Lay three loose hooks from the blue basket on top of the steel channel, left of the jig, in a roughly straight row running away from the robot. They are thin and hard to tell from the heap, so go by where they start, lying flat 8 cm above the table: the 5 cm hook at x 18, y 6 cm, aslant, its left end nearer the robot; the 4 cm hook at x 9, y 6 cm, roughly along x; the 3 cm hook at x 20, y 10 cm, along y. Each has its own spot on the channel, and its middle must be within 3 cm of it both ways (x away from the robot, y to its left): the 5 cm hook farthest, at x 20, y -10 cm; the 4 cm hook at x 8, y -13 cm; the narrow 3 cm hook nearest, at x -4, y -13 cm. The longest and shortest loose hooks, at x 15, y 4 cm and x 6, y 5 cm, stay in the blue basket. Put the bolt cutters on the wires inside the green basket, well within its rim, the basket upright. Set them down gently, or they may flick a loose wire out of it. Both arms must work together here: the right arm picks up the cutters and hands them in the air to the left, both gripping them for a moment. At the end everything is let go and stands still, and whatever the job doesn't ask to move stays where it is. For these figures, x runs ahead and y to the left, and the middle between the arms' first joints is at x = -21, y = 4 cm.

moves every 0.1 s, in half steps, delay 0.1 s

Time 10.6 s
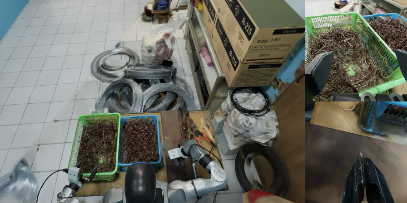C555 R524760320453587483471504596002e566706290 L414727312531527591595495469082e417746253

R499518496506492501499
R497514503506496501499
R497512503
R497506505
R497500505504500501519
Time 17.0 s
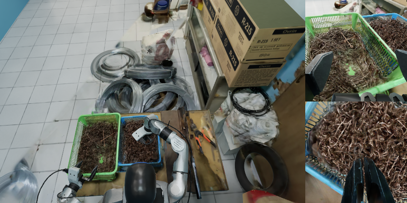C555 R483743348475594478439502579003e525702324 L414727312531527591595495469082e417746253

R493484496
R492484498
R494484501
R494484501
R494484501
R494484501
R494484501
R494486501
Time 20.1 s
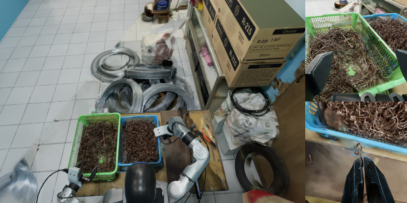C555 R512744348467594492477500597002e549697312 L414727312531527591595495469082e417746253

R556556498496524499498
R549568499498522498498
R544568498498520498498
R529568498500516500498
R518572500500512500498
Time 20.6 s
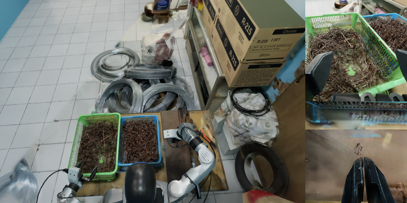C555 R524756348467594498496501600002e555700308 L414727312531527591595495469082e417746253

R509560498
R502544498
R500526500
R500518498
R503512497498498500518
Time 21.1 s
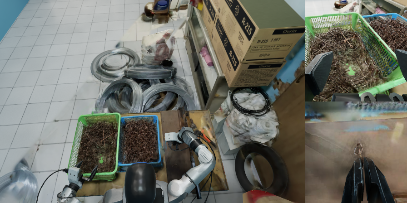C555 R525765348466594500500500600002e556704308 L414727312531527591595495469082e417746253

R503510497498498500518
R503510497496500499512
R503508497
R503508495
R503508495
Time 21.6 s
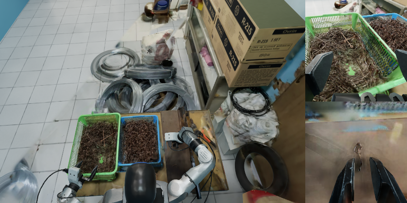C555 R525765349466594500500500600019e555704309 L414727312531527591595495469082e417746253

R503508495
R501494494498500500505
R501480494498500500505
R497452495498498500508
R495434497498498500505
R495454497e503492495
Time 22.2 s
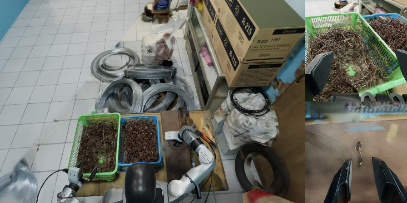C555 R525760349466594500499500600027e556702308 L414727312531527591595495469082e417746253

R497484495e505504497
hold
hold
hold
R502504498
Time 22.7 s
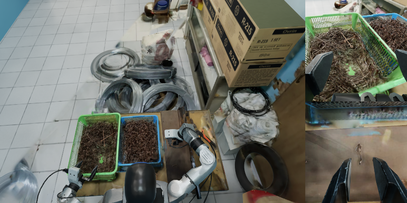C555 R524755348465594499500501600028e556701307 L414727312531527591595495469082e417746253

R502504498
hold
hold
R481480512499502504500
R459456526501504506500
R444446538502508511500
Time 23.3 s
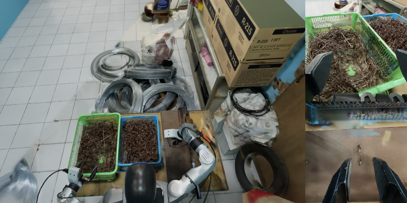C555 R523754349466594499499501600028e555701308 L414727312531527591595495469082e417746253

R438450537501512513500
R438456537499512514500
R461470526500510510500
R457480527499510512500
R442488528501510513500
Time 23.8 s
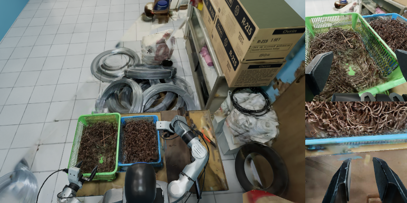C555 R511745357459591501505501600028e547700315 L414727312531527591595495469082e417746253

R424486534503510515500
R451486526504510511500
R451490528504510511500
R439494531503510513500
R422494535502510517500
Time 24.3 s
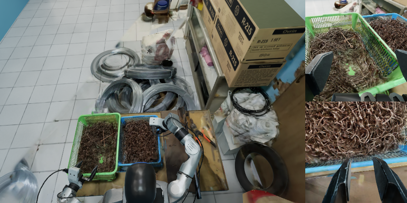C555 R497745362452588504510501600028e539701320 L414728312531527591595495469082e417746253

R453492528501510513500
R453498526502510511500
R443508526504510511500
R426514526503510513500
R456506523502510509500
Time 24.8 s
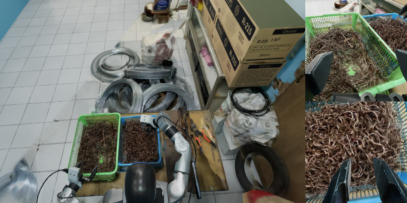C555 R482746367445583507515501599028e528704324 L414728312531527591595495469082e417746253

R476522515501508504500
R483538511502504502500
R485542505
R493530505e498528502
R501520506
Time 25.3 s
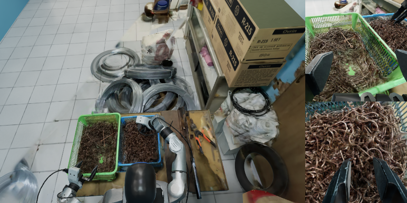C555 R476754368442581508518503598028e523709325 L414728312531527591595495469082e417746253

R499518504
R502516500
R502518498
R504518499499502496472
R505516497499502496472
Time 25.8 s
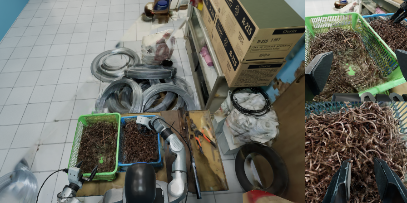C555 R475755370440579510518501598021e523712325 L414728312531527591595495469082e417746253

R505516497499502496486
R507516497
R507516497
R509516498497502495500
R509488498497502495498
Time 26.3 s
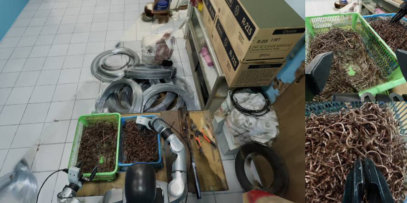C555 R475755369439579511518500598002e523711325 L414728312531527591595495469082e417746253

R507460497497502495498
R518422500
R530394505
R528430504
R516474502
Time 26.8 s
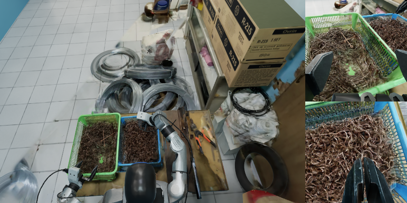C555 R478741370440579510518501598002e523705324 L414728312531527591595495469082e417746253

R508500502
R504500501
hold
hold
hold
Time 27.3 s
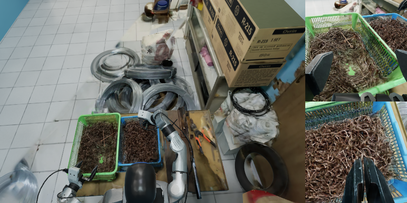C555 R479740370440580510519502598002e523703324 L414728312531527591595495469082e417746253

hold
hold
hold
hold
hold
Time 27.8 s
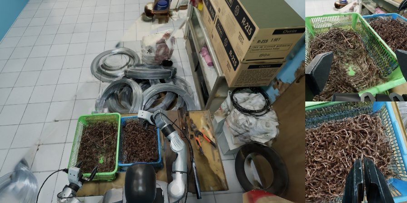C555 R479740370441580510519502598002e524703324 L414728312531527591595495469082e417746253

hold
R518502504500510500499
R535502508498520500499
R550506507498532500499
R552510506496536501499
R554510504496538501499
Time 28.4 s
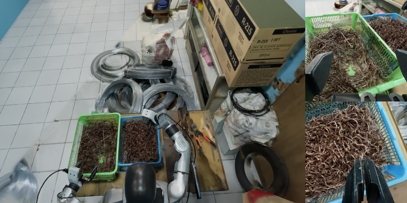C555 R488740372445582520533500594002e529702323 L414728312531527591595495469082e417746253

R552508506496538501499
R554508506496540501499
R554510506496540501499
R552514508495540503499
R550516507497540503499
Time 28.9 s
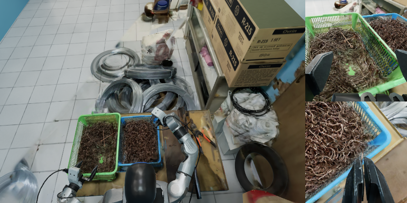C555 R502742375456583534561500579002e538703321 L414728312531527591595495469082e417746253

R546520506497540503499
R542524506498538502499
R534532506498538502499
R530540505500540502499
R524554503499538504499
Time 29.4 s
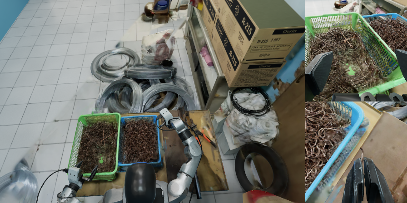C555 R513749377471584545583499556002e542708319 L414728312531527591595495469082e417746253

R516562504499536504499
R505540505501524504499
R499534506503514505499
R499542504503512505499
R496546501501506504499
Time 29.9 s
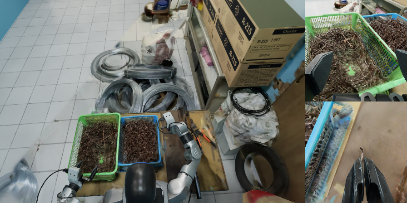C555 R518761377482585550593498537002e544717319 L414728312531527591595495469082e417746253

R491532502
R493514505
R496514501
R496510499500500502519e498516498
R497506497500500502519
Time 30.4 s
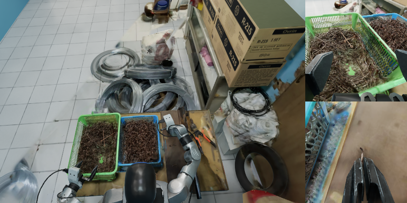C555 R517766377482584551594499535004e544721318 L414728312531527591595495469082e417746253

R498502498500500502512
hold
hold
R496500499
R496500499
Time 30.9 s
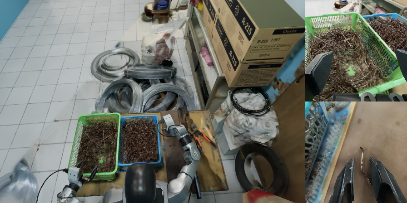C555 R517767377482584550594499535019e544722318 L414728312531527591595495469082e417746253

R496488499500500502505
R496474499500498502505
R493440494500498502507
R494410488502500502505
R492436488
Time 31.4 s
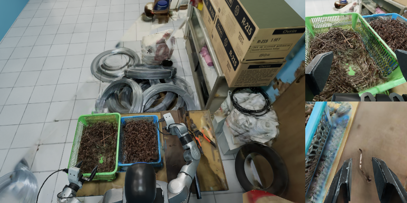C555 R517760377483584551594498535026e544720319 L414728312531527591595495469082e417746253

R492472490
R493496494
R492496498
R492498498
R494498499
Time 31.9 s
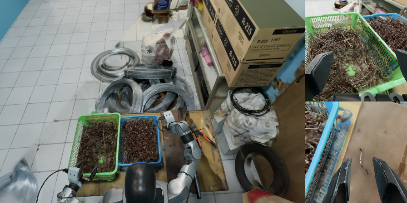C555 R517754376482584551594499534028e544717319 L414728312531527591595495469082e417746253

R494498499
R494498499
R494498499
R494498499
R494498499
R494498499
R496500499
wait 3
R516476500509502504500
R533452497519504508500
R559434493530504511500
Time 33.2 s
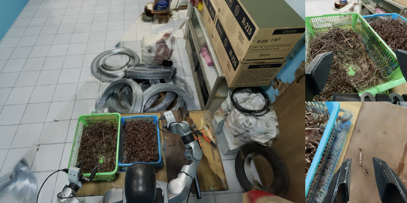C555 R519752376481583553594499534028e546717317 L414728312531527591595495469082e417746253

R574428492538504515500
R576448491534500512508
R567466493530498511508
R571480496527500508500
R575486497525500508506
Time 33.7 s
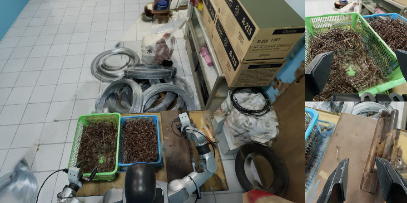C555 R536744373477569569595501530035e560717303 L414728312531527591595495469082e417746253

R574484499525500506505
R579486498523500505500
R579490496522502503505
R584494493520502503505
R584496491518500500500
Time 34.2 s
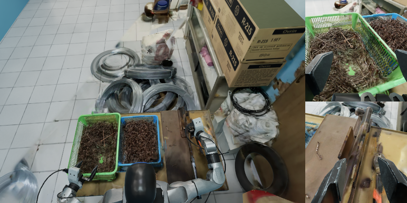C555 R553746370474558577595503530043e566716291 L414728312531527591595495469082e417746253

R584502484513500497500
R582512476504498493500
R579520471498498491500
R574528466492496488500
R564540461487496485500
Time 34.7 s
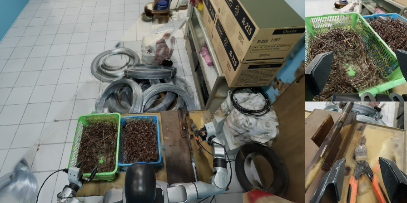C555 R568749366473555579595501532044e568717286 L414728312531527591595495469082e417746253

R556542462485496484500
R547534466487496487500
R534524475490498491500
R530522478490500491500
R525520481492500492500
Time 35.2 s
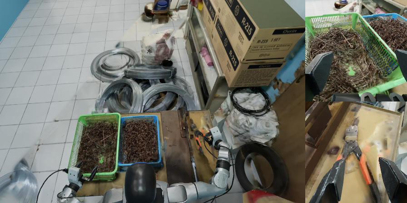C555 R577755360474562574593497536044e568717286 L414728312531527591595495469082e417746253

R525520481492500492500
R522518483491500494500
R520516484493500494500
R520514484493500494500
R518514486493500494500
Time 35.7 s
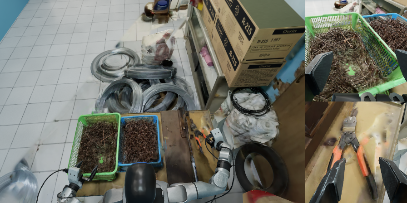C555 R579758358474566571593495538044e568718287 L414728312531527591595495469082e417746253

R520516484493502496500
R518514486495502497500
R515510489495502497500
R510506490
R510508492
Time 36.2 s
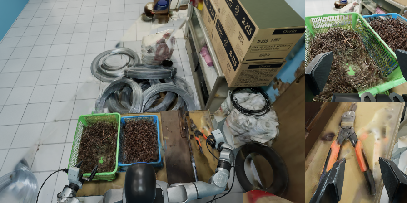C555 R581759356475567570592495538044e567718287 L414728312531527591595495469082e417746253

R510506492
R512506491
R510506490
R510506492
R510506492
R512506491
R510506492
R510506492
R510506490
R512506491
R512506491
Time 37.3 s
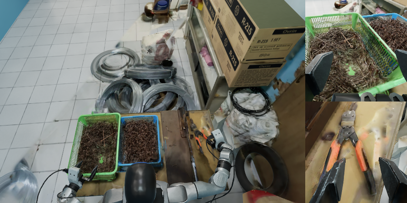C555 R581760356475568569592495538044e567718287 L414728312531527591595495469082e416746253

R512504492
R510504492
R510504492
R513516497497504495500 L506498510500506500500
R518526500495506493500 L514498520500512502500
R520532503494506490500 L517498526500514502500
R523536499494506490500 L518498527500514502500
